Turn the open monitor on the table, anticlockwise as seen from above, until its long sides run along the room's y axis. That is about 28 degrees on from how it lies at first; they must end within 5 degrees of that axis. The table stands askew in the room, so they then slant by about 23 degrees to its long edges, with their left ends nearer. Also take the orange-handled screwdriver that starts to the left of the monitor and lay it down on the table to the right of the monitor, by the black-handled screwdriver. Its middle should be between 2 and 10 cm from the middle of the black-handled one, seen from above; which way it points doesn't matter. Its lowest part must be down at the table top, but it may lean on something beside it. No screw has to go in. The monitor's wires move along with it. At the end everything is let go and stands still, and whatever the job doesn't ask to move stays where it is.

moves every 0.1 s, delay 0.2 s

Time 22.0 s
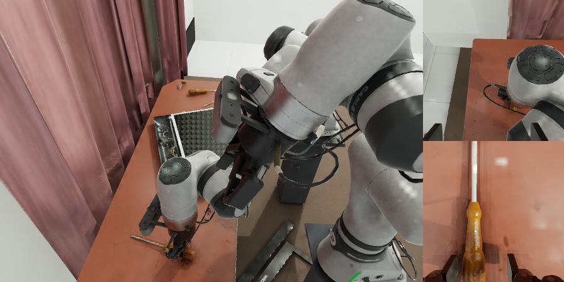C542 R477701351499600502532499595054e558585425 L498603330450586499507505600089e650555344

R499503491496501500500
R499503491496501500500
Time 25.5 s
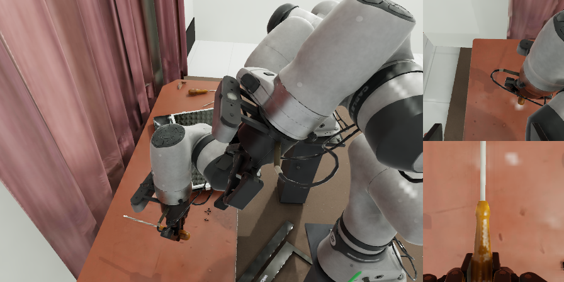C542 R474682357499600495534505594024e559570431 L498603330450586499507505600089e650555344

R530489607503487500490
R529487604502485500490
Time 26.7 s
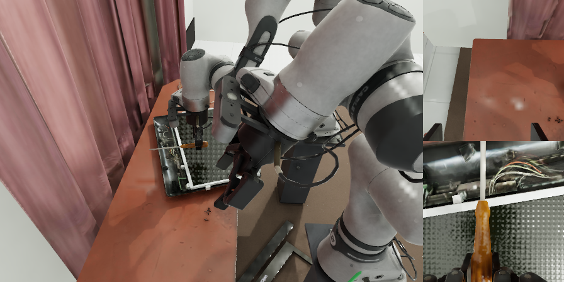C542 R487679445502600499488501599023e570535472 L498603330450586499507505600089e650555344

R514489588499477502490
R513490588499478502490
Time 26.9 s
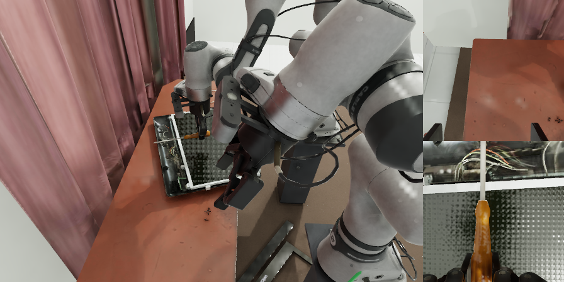C542 R489679459502600500477501597023e571533478 L498603330450586499507505600089e650555344

R512491587499478502490
R511492587499478502490
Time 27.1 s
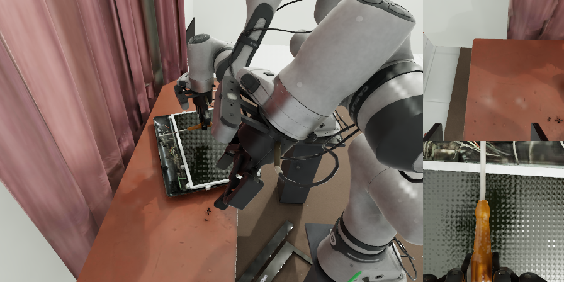C542 R491679470502600500469501595023e573531482 L498603330450586499507505600089e650555344

R510493587499478502490
R509494588500479503490
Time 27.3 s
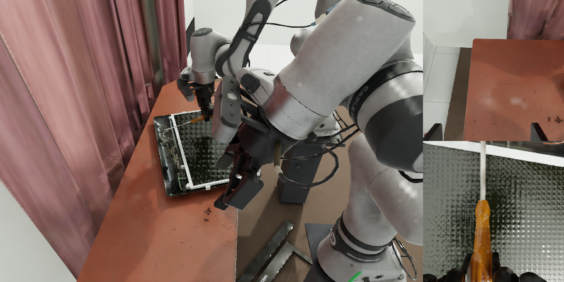C542 R493679487503600499457502590023e575530488 L498603330450586499507505600089e650555344

R508495588500480503490
R507496589500481502490
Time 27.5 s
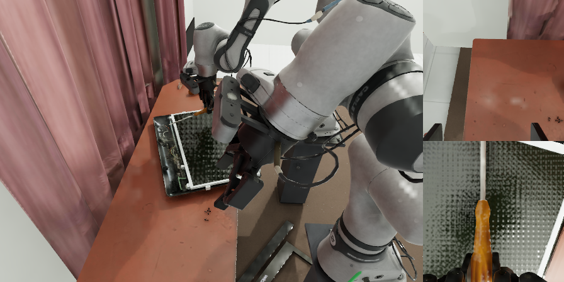C542 R495679501503600499447502585023e576530492 L498603330450586499507505600089e650555344

R506497589501481502490
R504498591501483502490
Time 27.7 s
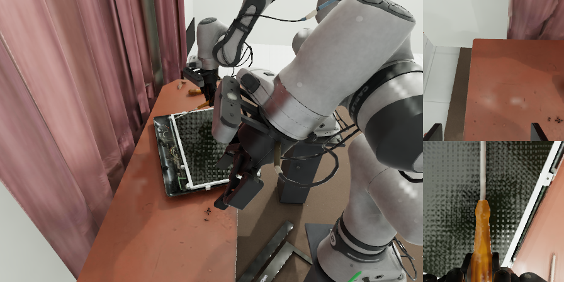C542 R498679514502600499439502579023e576530495 L498603330450586499507505600089e650555344

R501500593502485501490
R498502588502486501490
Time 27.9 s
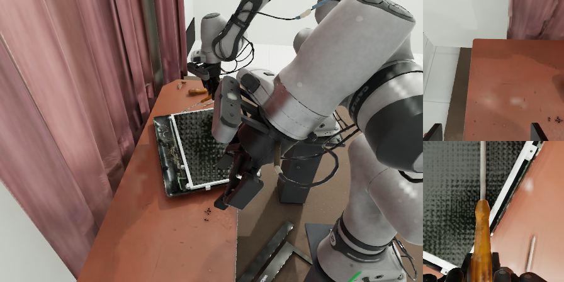C542 R501679527502600498432502573023e576530497 L498603330450586499507505600089e650555344

R497505582503487500490
R496510565502491499490
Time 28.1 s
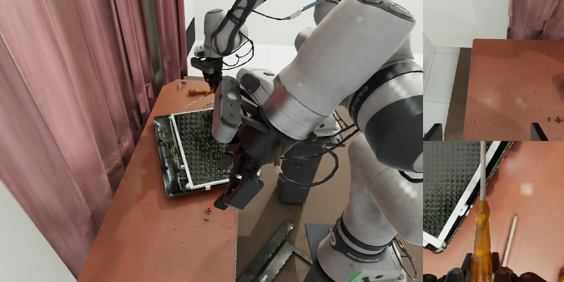C542 R502680540500600498427502568024e574531498 L498603330450586499507505600089e650555344

R494515549502494498490
R491517530501496498490
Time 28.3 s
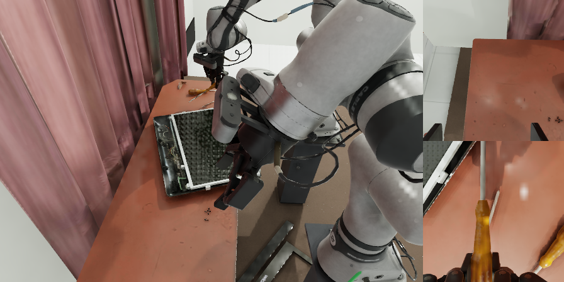C542 R504681552499600499423500564024e569533499 L498603330450586499507505600089e650555344

R489517518
R488511510
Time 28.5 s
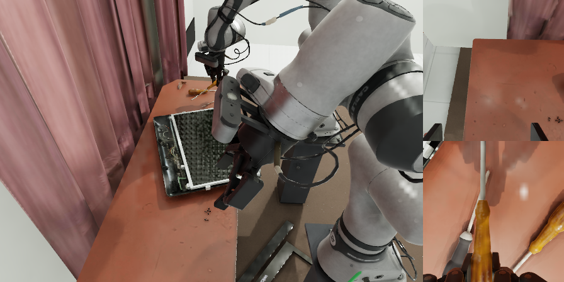C542 R505683559500600500422500562024e565535500 L498603330450586499507505600089e650555344

R488504507
R488499507
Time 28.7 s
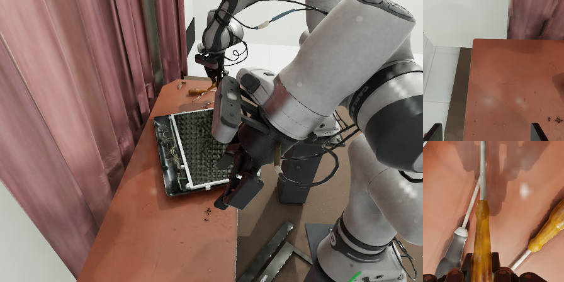C542 R505686561501600499421501561024e561537500 L498603330450586499507505600089e650555344

R489496506
R489495506
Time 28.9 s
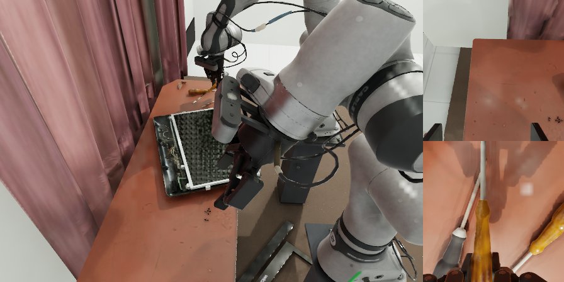C542 R505688561502600500421502561024e559538500 L498603330450586499507505600089e650555344

R490495506
R491495504
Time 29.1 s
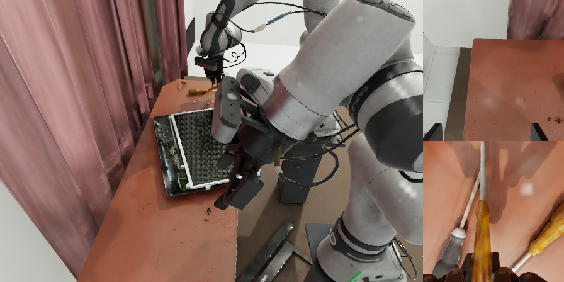C542 R505688561502600500420502561024e558538500 L498603330450586499507505600089e650555344

R494497502
R498499500
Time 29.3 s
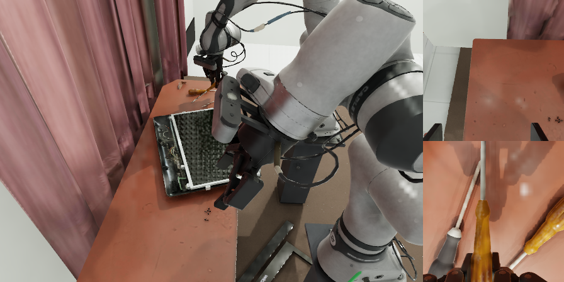C542 R504687562502600500420501560024e558538500 L498603330450586499507505600089e650555344

hold
R501501499
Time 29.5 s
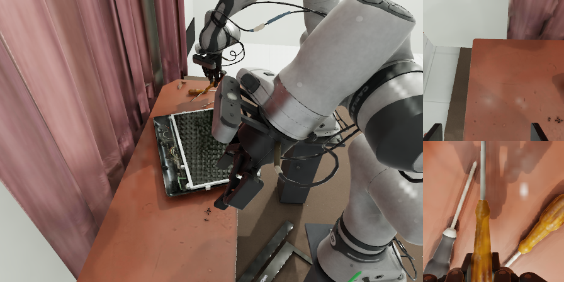C542 R502686563501600501420500560024e558538500 L498603330450586499507505600089e650555344

hold
hold
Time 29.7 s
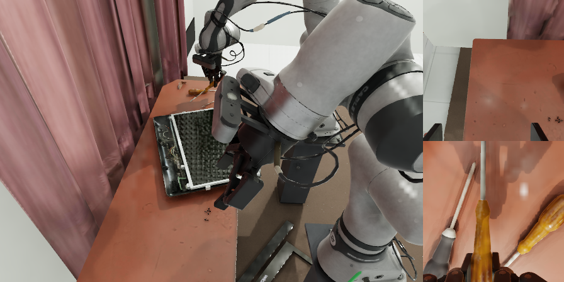C542 R502686563501600501420500560024e558538500 L498603330450586499507505600089e650555344

hold
hold
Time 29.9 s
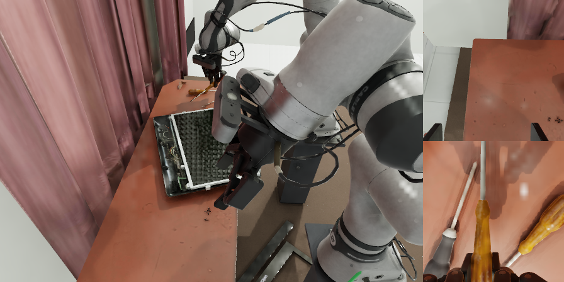C542 R502686563501600500420500560024e558538500 L498603330450586499507505600089e650555344

hold
R501507499
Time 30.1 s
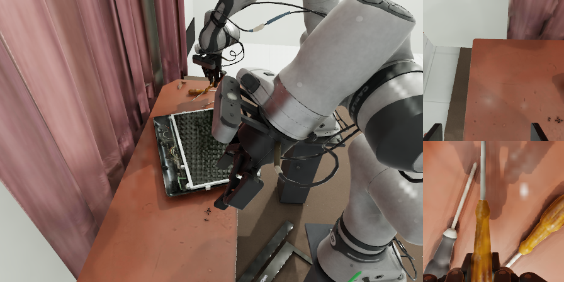C542 R502687562501600500420501560024e558538500 L498603330450586499507505600089e650555344

R502515499
R503521500
R502525502
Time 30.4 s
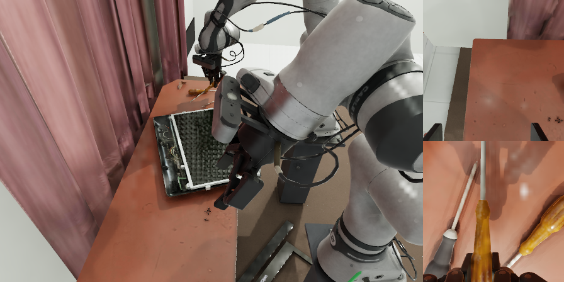C542 R502687562501600499420501561024e557538500 L498603330450586499507505600089e650555344

R501526505
R500525506
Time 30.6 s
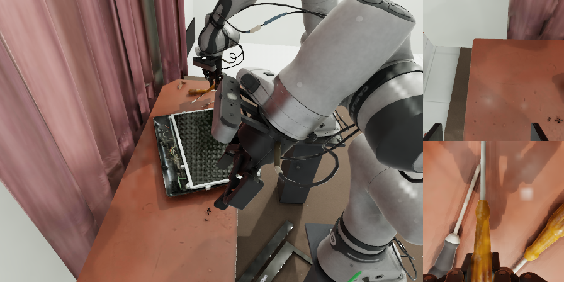C542 R503690561501600498421502561024e556539501 L498603330450586499507505600089e650555344

R499522506
R499520506
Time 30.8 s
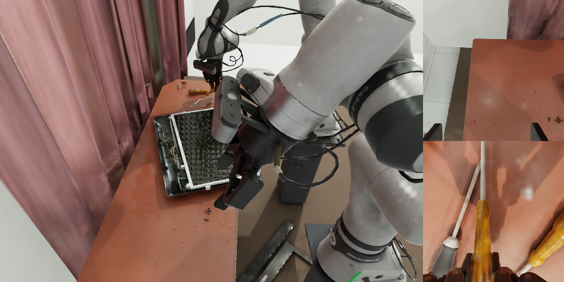C542 R503694561501600498421503561024e553541501 L498603330450586499507505600089e650555344

R498516506
R498512506
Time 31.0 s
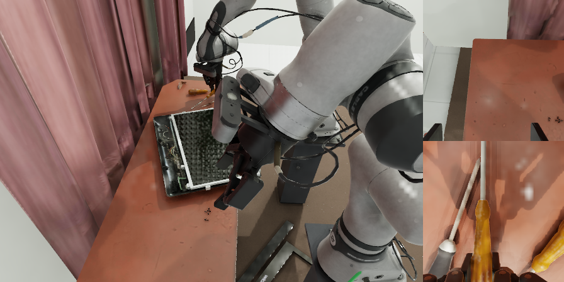C542 R503697561502600498421503561024e550543502 L498603330450586499507505600089e650555344

R499508505
R499505505
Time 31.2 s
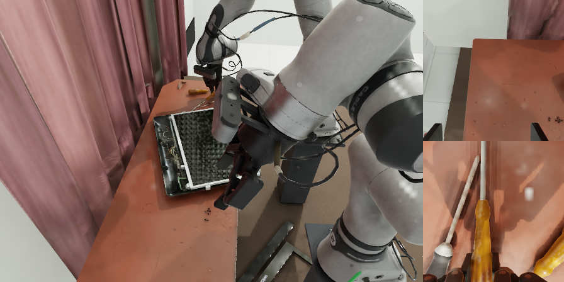C542 R503700561502600498421503561024e549545503 L498603330450586499507505600089e650555344

R499503505
R499501504
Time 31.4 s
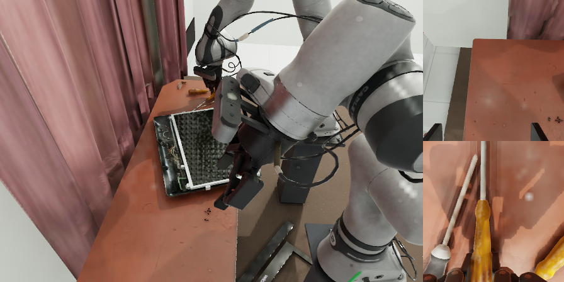C542 R503701561502600498421503561024e548546503 L498603330450586499507505600089e650555344

R499500504
R499500504
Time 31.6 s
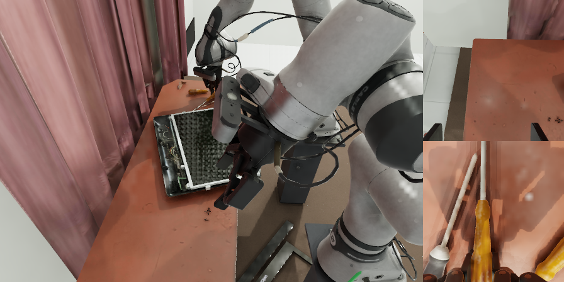C542 R503701561502600498421503561024e547546503 L498603330450586499507505600089e650555344

R500500504
R500501503
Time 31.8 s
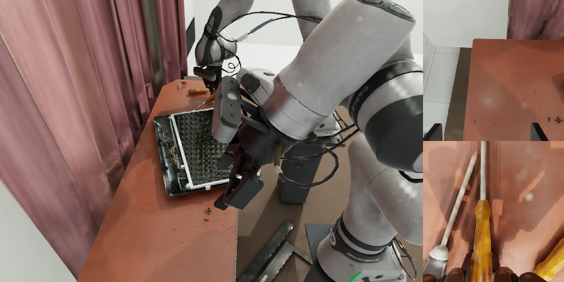C542 R503701561502600498421503561023e547546503 L498603330450586499507505600089e650555344

R501501501
R502500500
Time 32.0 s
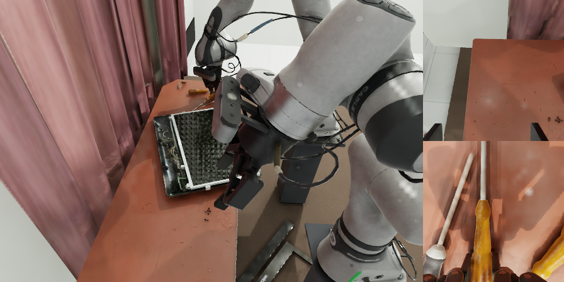C542 R503701562501600499420502561023e547546503 L498603330450586499507505600089e650555344

R502500499
R502499499
